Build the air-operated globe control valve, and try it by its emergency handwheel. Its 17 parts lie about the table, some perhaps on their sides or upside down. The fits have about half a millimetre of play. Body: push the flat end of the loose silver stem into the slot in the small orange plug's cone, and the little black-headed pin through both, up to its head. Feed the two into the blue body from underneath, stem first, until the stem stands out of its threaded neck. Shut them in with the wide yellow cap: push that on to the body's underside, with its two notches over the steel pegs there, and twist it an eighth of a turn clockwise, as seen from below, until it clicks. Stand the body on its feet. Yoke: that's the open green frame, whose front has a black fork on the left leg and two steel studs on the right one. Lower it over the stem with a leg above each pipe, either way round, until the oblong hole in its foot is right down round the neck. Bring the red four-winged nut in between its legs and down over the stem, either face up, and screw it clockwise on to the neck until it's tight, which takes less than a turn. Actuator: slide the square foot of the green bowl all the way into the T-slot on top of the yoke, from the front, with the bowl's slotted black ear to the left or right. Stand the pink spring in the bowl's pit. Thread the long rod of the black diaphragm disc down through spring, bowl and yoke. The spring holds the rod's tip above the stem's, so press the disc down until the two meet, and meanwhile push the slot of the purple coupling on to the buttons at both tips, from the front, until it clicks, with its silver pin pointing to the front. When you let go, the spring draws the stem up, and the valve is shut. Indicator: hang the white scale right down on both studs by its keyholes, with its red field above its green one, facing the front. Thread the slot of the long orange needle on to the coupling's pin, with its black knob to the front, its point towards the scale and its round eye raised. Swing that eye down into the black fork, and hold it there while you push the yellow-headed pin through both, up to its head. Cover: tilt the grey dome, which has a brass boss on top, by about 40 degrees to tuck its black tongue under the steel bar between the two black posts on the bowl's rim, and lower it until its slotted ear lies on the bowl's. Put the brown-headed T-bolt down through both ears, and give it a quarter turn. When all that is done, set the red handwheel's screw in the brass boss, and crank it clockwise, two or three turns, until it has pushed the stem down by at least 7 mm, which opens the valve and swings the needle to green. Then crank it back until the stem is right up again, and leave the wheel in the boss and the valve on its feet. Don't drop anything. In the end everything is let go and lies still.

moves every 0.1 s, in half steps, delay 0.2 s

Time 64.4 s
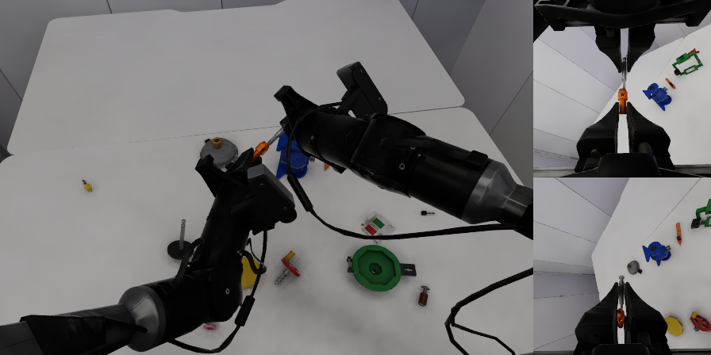C553 R509600354464555576561575474007 L494606343520510597561576480009

R478502484
R476504483500496504494
R474504483500496504494
R472506481497494506494
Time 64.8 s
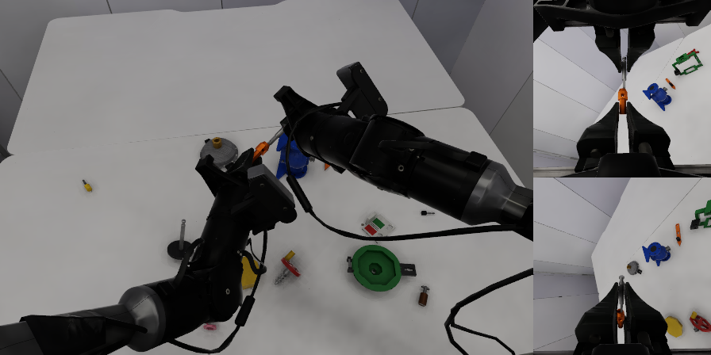C553 R509600354465554576561575474007 L494606343520510597561576479009

R472506481497494506494
R472506481497494506494
R472506481497494506494
R472506481497494506494
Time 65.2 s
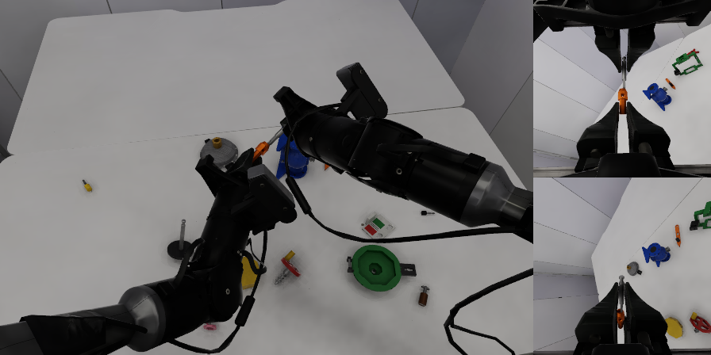C553 R509600354466554577561575474007 L494606343520510597561576479009

R472506481497492506494
R472506481497492506494
R472506481498492504494
R472506481498492504494
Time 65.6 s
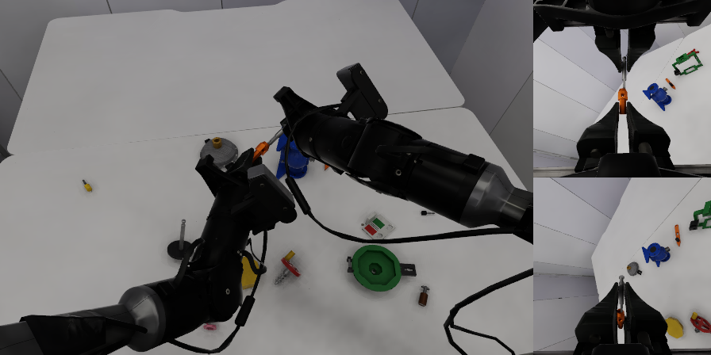C553 R509600354466554577561575474007 L494606343520510597561576479009

R472506481497492506494
R475504485498494504494
R479502488498494504494
R483500492496494504494
R486498495496496504494
R490496497496496504494
R492494499
R496492504498500504494
R499490506
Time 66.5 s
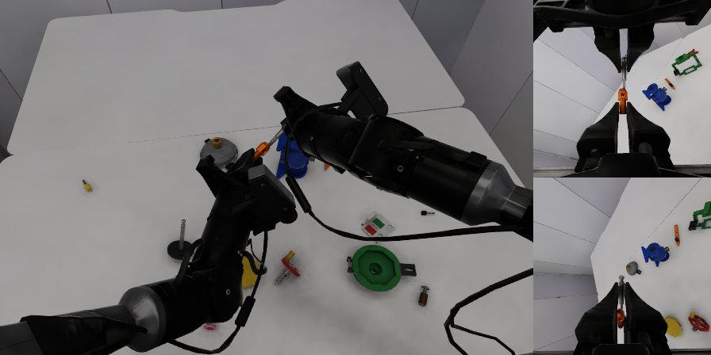C553 R509600354466555576562574474007 L495606343520510597561576479009

R503488508
R505488511
R509486513
R512484517
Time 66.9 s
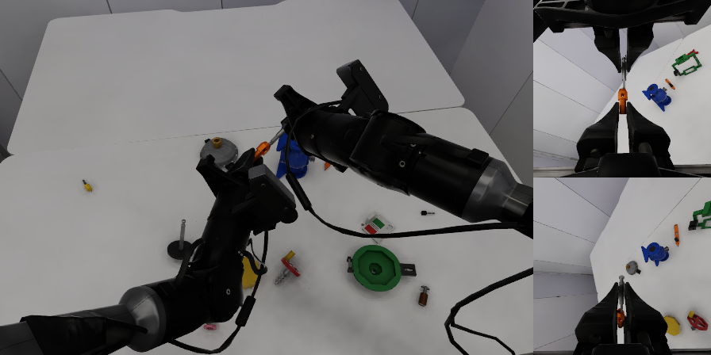C553 R509599354466556575562574474007 L495606343520510597561576479009

R510484515
R510486515
R510486515 L496502500
R510486515 L496502500
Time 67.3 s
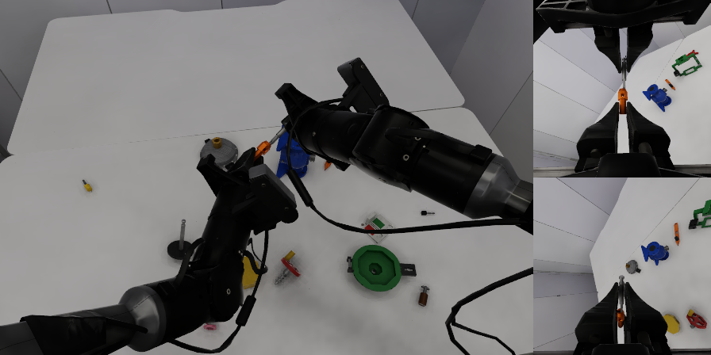C553 R510599354465557574562574473007 L495606343521510597561576479009

R510486515 L496502500
R510486515502504504494
R509486513 L496502500
R507488511 L498504500
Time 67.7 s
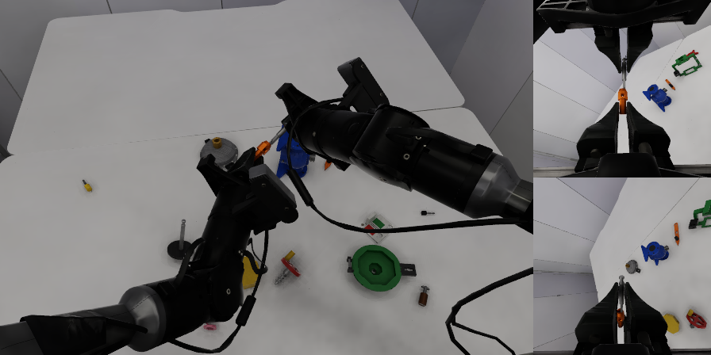C553 R510599354464557574562574473007 L495606343521510597561576480009

R505488507 L496506500
R504486504 L496510500
R504488502 L496510500
R502490502 L496510500
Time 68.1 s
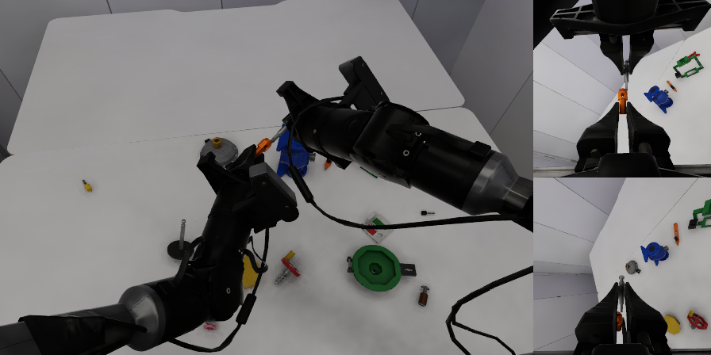C553 R510599355465557574561574472007 L495604343521508597561577480009

R502492500 L496510500
R502492500 L496510500
R502496500 L496510500
R502496500 L498508500
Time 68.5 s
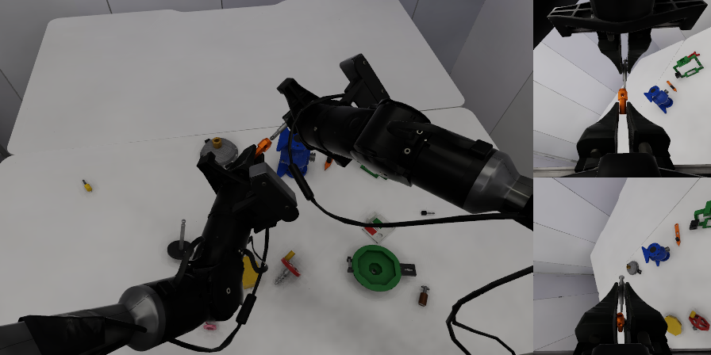C553 R510599355465556575561574472007 L495604343521508597561577480009

L498508500
L498506500
L500504500
hold
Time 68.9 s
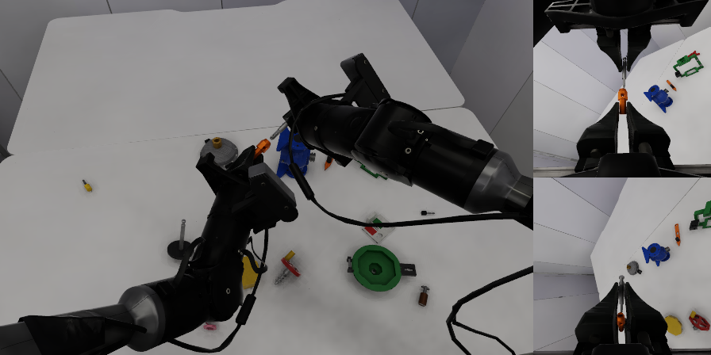C553 R510598355465556575560575472007 L495605343521509597561577480009

hold
R502496500
R502492500502500498494
R506492503
R510494505
R510498505
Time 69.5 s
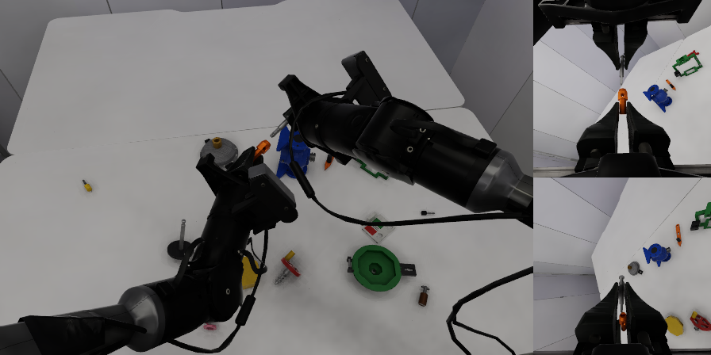C553 R510597356464555575560575473007 L495605343521509597561577480009

R506500503
hold
R500504496
R500504496
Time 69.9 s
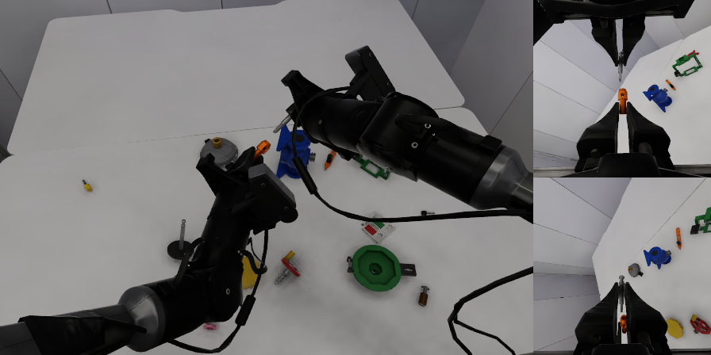C553 R511596357465555576561575474007 L495605343521509597561577480009

R500504498
R500506498
R500506498
R500504498
R500504498
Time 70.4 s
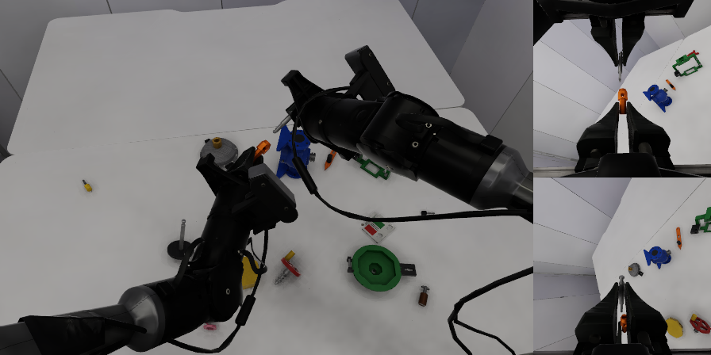C553 R511596357464555576561575474007 L495605343521509597561577480009

hold
hold
hold
R494506497504498504494
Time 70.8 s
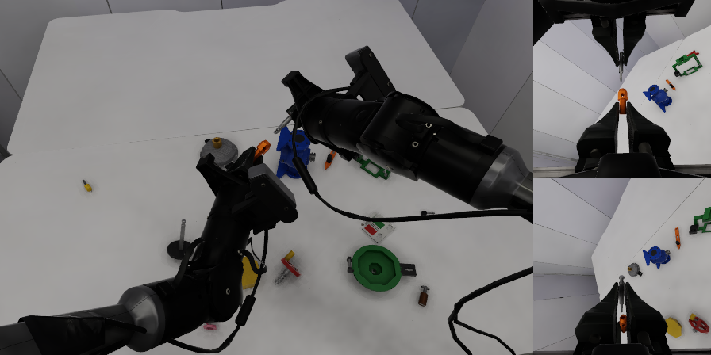C553 R512596356465555576561575473007 L495605343521509597561577480009

R492508495505496507494
R489508493506496505494
R485504490506496503494
R483502490506498503494
R487500493
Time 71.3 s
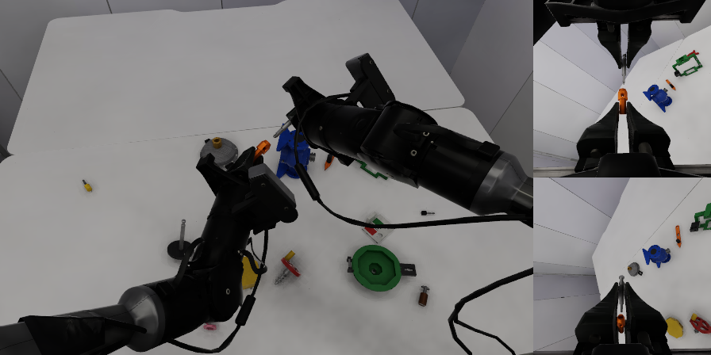C553 R511598356464554576560576474007 L495605343521509597561577480009

R490498495
R494498497
R494498497
R494498497
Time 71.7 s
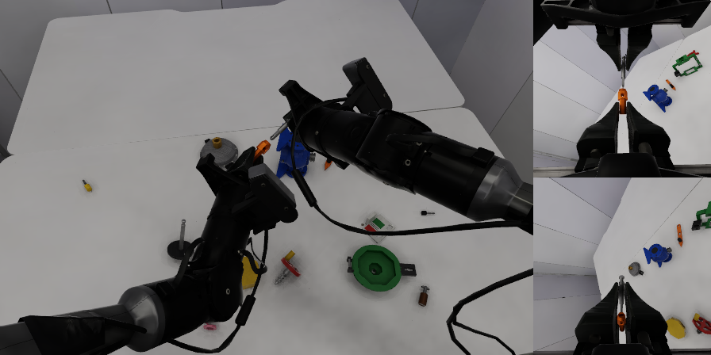C553 R510598355464553577559577474007 L495605343521509597561577480009

R494498497
R494498497
R496498500
hold
